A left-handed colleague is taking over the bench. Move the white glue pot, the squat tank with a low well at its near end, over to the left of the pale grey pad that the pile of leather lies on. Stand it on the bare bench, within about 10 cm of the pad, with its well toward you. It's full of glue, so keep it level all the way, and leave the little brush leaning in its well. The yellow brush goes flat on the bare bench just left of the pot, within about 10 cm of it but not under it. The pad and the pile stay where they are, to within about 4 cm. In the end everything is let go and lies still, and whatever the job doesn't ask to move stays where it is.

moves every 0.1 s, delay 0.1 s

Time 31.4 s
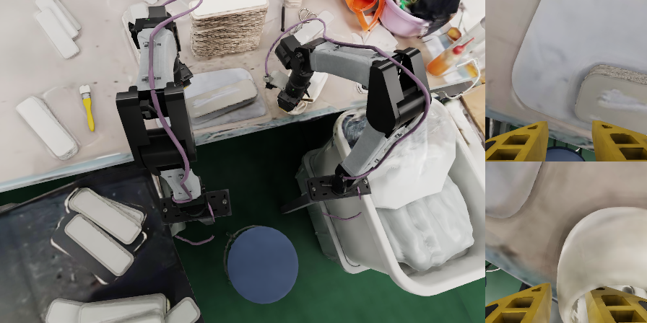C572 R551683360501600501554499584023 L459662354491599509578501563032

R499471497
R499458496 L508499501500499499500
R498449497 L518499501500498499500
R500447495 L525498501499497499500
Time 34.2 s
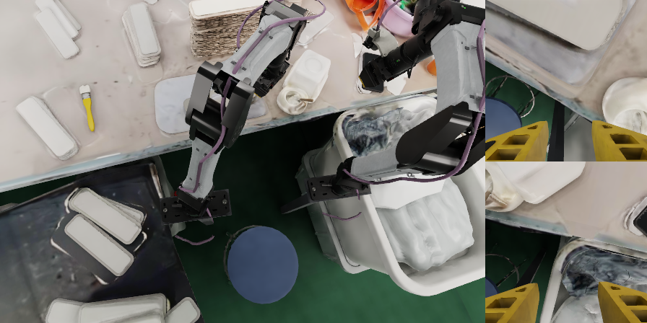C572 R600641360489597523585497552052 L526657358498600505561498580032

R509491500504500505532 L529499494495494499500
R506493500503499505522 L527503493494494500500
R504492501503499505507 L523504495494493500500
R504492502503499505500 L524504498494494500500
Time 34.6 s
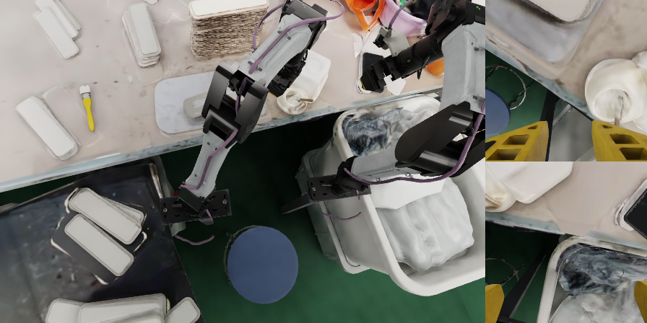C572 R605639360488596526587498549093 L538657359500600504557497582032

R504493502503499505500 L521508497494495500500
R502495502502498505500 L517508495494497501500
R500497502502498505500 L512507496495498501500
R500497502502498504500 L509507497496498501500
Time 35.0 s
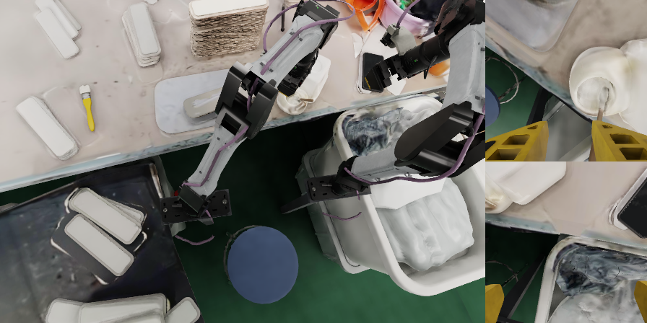C572 R608638359488595528588498547093 L546659361501600503554497584032

R499497502502498504500 L506507497497499501500
R499496502502499504500 L505507497497499500500
R497497503501498504500 L504505497
R496497503501498504500 L504506499
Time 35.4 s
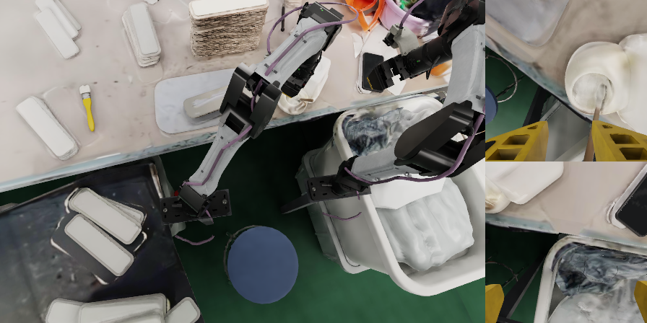C572 R609638359488595528588498547093 L548661361500600502553498585032

R496497503501498504500 L506508501
R495497502501498504500 L505507501
R495497502501498504500 L506507501
R495497502501498504500 L505505500499500499500
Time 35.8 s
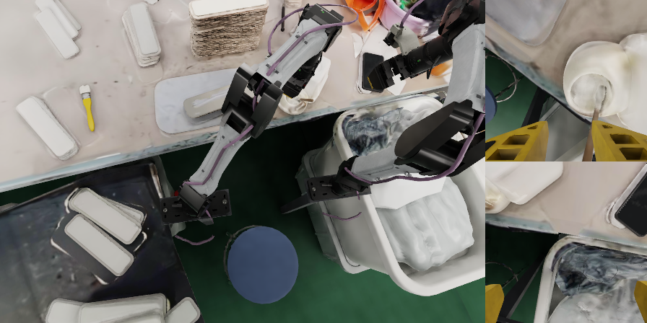C572 R609637359487595528588498547093 L549662361500600502553499585032

R495497502502498504500 L504504500
R496497502502498504500 L504503500
R496497502502498504500 L502504499
R496497502501498503500 L500503498
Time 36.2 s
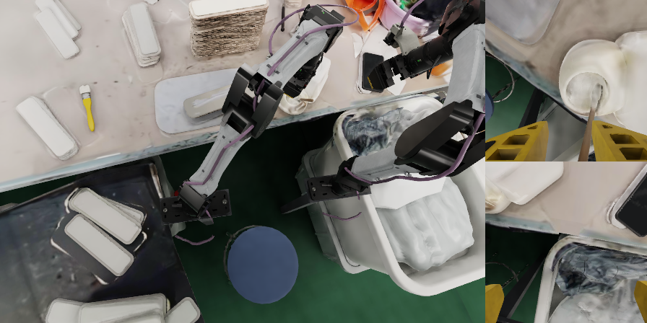C572 R609637359487595528588498547093 L550663362501600503553497585032

R495498502501498503500 L500503498
R495498502501498503500 L501504497
R496498502501498503500 L500503498
R496498502501498503500 L500503498
R496498502501498503500 L500504497
R496498502501498503500 L500503497
R496498502501498503500 L500504497
R496498502501498503500 L500503497
R496498502501498503500 L500504497
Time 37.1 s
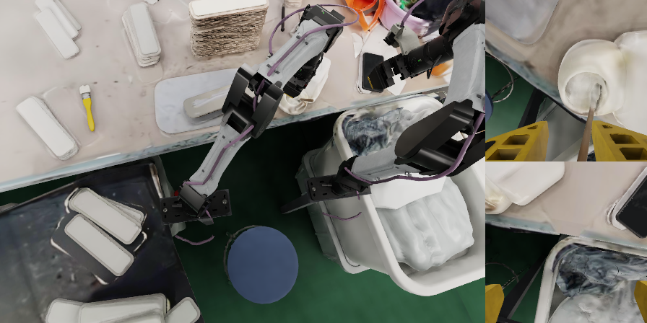C572 R609637360486595528588499547093 L550662362501600503553497585032

R497499501 L500504497
L500504497
L500504497
L500503497
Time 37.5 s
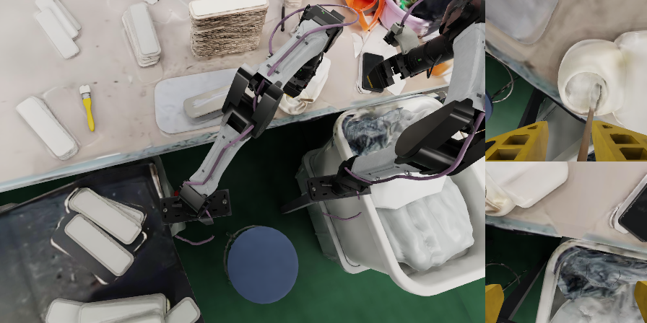C572 R608637360484594529587500549093 L550662362501600503553497585032

L500503497
L499503497
L499502498
L499502498
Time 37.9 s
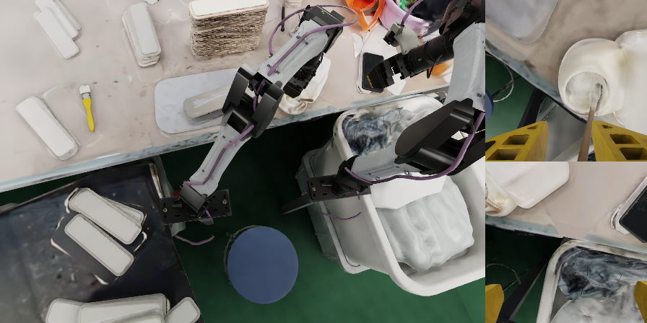C572 R608637360483594529587501549093 L550663362501600502553497585032

L499502498
L499502498
L499502498
L499502498
L499500498
L499499498
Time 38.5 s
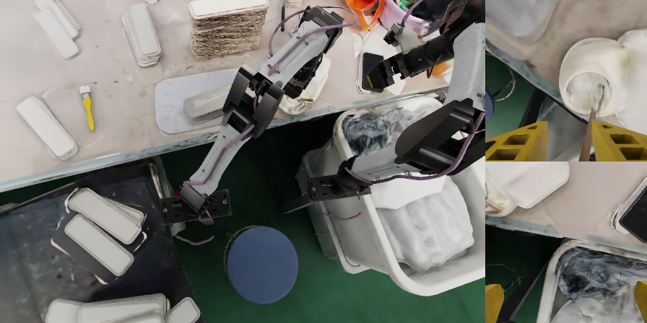C572 R608637360483594529587501549093 L550664362501600501553498585032

L499498499
L499498499
L502510498499498501500
L505522497498497501500
L506533496498496502500
L506537498498497501500
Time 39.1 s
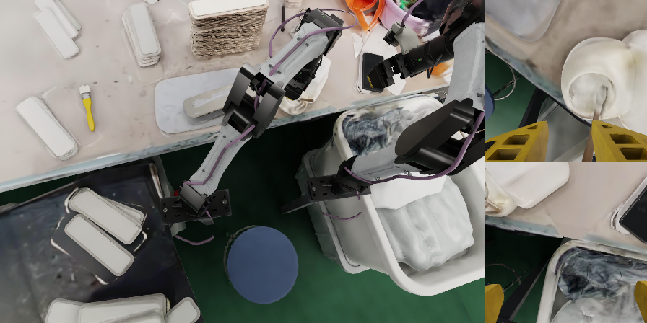C572 R608637360483594529587501549093 L550667361500600500552500586032

L506532501500497500500
L505524504502498499500
L504519505503498498500
L504516504502499498500
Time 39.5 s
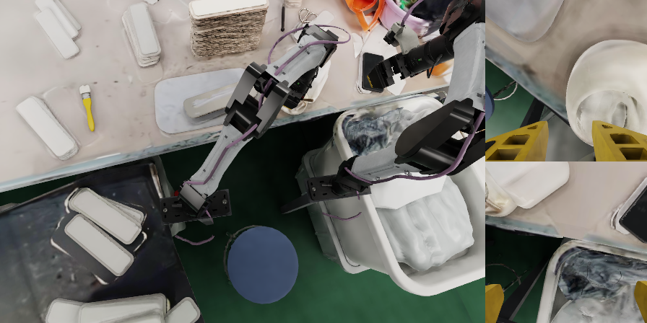C572 R608637360483594529587501549093 L551677359498600497549504587032

L503511503
L503508503
L502509501
L501509501
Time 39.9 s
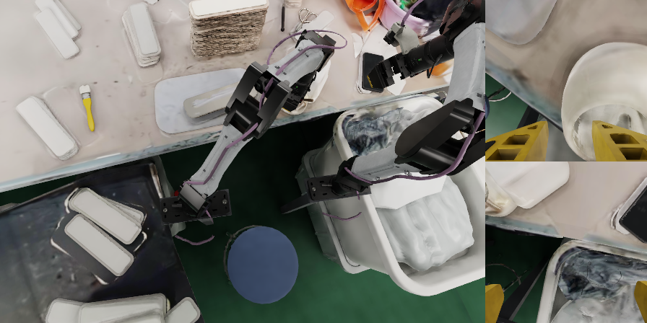C572 R608637360483594529587501549093 L551680360499600498549503587032

L501508500502500499491
L501507500502500499491
L501504500502500499494
L502498502
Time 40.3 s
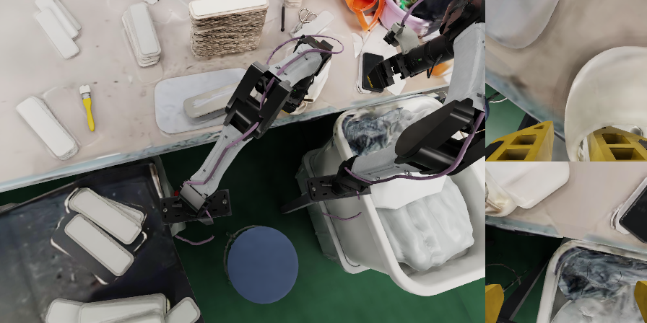C572 R608637360483594529587501549093 L551684359498600497549503587024

L502496502
L501496502
L501496501
L500496501
L500496501
L500496501
L500496501
L500496501
L500496501
L500496501
L500496500
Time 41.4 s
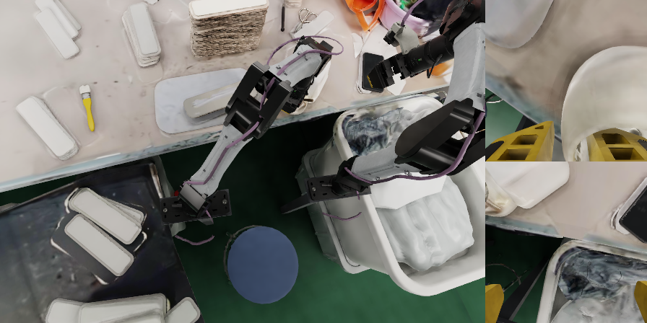C572 R608637360483594529587501549093 L551685359499600498549503587023

L500495501
L501493501
L501493502
L501493502
L501493501
L501493502
L501493502
L501493502
L501493502
L501493502
L501493502
L501493501
L501494501
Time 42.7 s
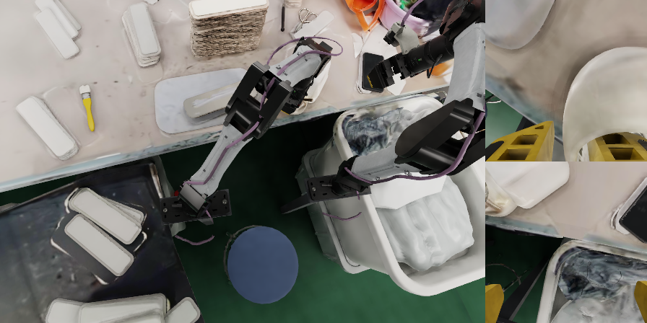C572 R608637360483594529587501549093 L551685359499600498549503587023

L500496501
hold
L499500501500500500478
L499500500500500501478
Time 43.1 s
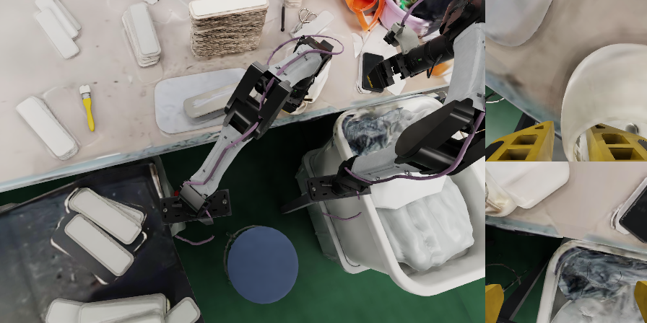C572 R608637360483594529587501549093 L551684359500600499549501587019

L499500501500499501487
L499500502500500501488
L499500502500501501488
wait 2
L501496506504500499490
L503493509507500497490
L505485512510500495490
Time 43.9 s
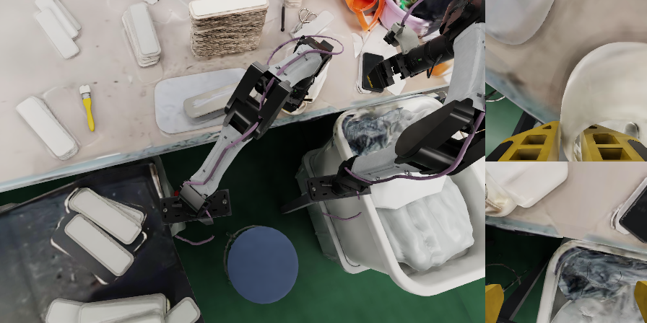C572 R608637360483594529587501549093 L551684359500600498548502588014

L507478516513501493490
L507467515512501494490
L507456515512500494490
L507440514512500494490
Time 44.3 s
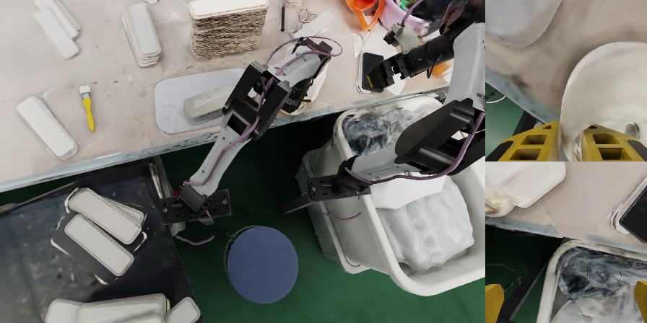C572 R608637360483594529587501549093 L550684358500600499548501588014

L508424515513501493490
L511428518514501491490
L513429519515501490490
L511432517515501490490
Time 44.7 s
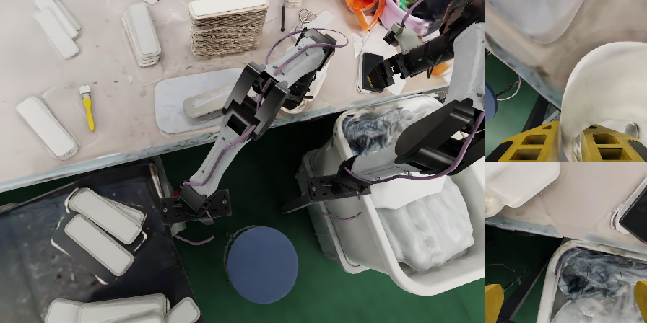C572 R608637360483594529587501549093 L549675357497600497548504588014

L510437516514501491490
L509441515513501491490
L509448515513501491490
L509453515513501491490
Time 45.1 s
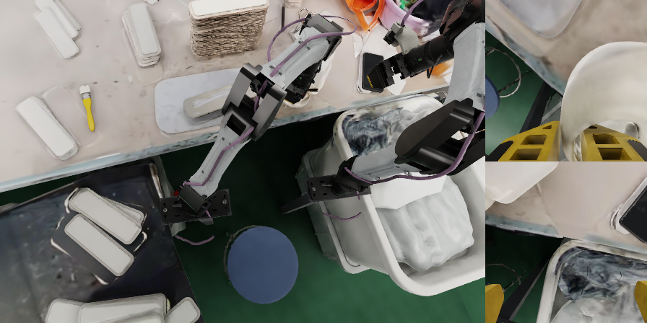C572 R608637360483594529587501549093 L549665357498600498548503588014

L510461516513501492490
L510465516513501491490
L511468518513500491490
L513470519514501491490
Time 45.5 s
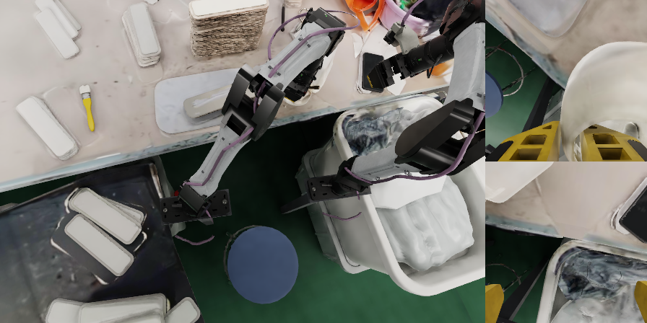C572 R608637360483594529587501549093 L548662356497600497548504587014

L513470519514501491490
L513470520514501490490
L514470520514500490490
L514470520514501490490
L505469517514499490490
L496467515514497490490
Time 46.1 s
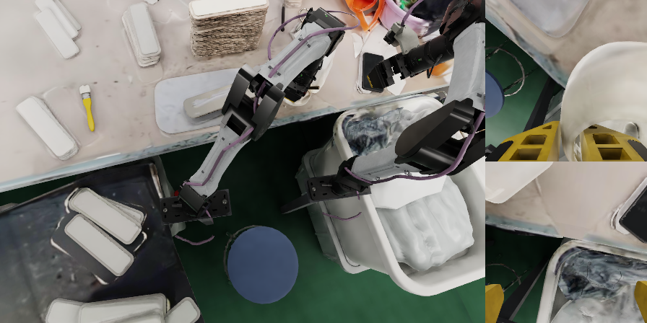C572 R608637360483594529587501549093 L548662355497600497548505587014

L482466511514495491490
L473463509515493490490
L474463514516492490490
L473465518517491489490
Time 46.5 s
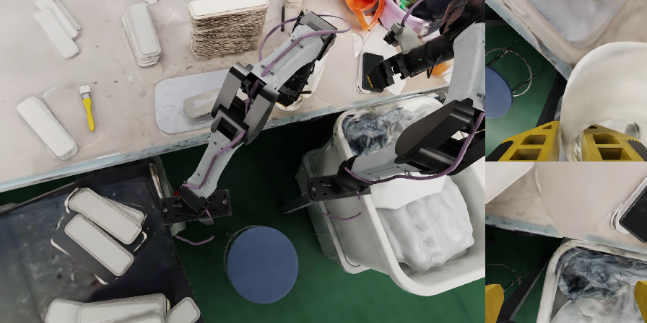C572 R608637360483594529587501549093 L540661350495600494546508589014

L474470519517491489490
L471474516516491490490
L481475518515493491490
L480476518515494492490
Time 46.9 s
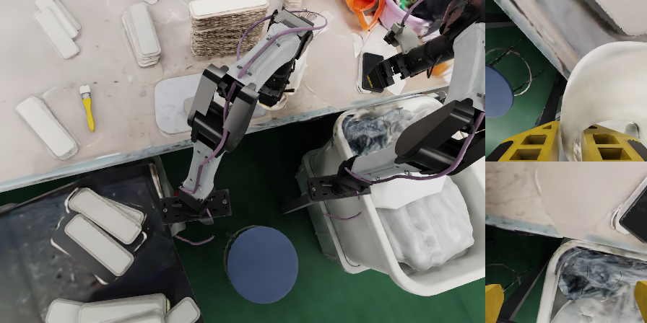C572 R608637360483594529587501549093 L527658348496600495537506593014

L478478519516494492490
L469480516515493492490
L477479518515494493490
L476479519515494493490
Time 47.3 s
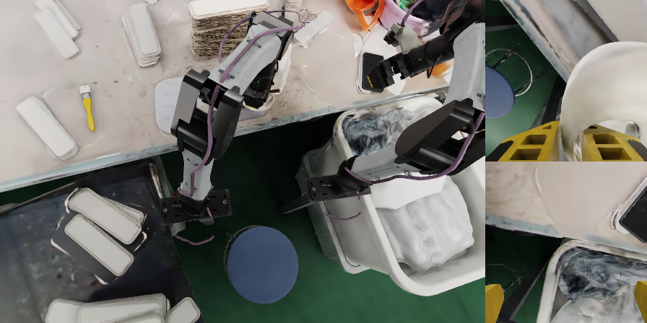C572 R608637360483594529587501549093 L516658346497600495530505595014

L475481519516494493490
L469483515515494494490
L477482517514495494490
L475482519515495495490
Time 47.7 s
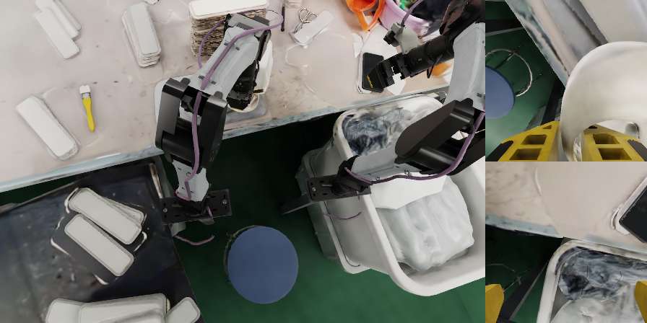C572 R608637360483594529587501549093 L505658344498600496522505597014

L473484519515496495490
L466486515514495496490
L474485517514496496490
L473485518515495496490
